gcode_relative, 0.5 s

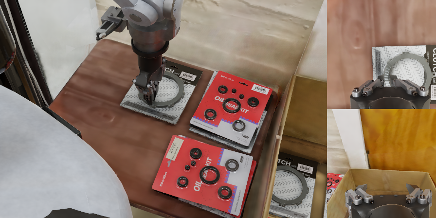R 417 -441 323, 76 32 -57, 39 -92 0, 90. L 405 120 21, 1 1 -100, 97 25 1, 13. Camera -19 -247 731, 48 37 -80, 62 -79 0

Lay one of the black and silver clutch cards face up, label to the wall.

T2 G91 G1 X0.6 Y0.6 Z-4.6 A0.4 B-0.5 C0.0 S27.5
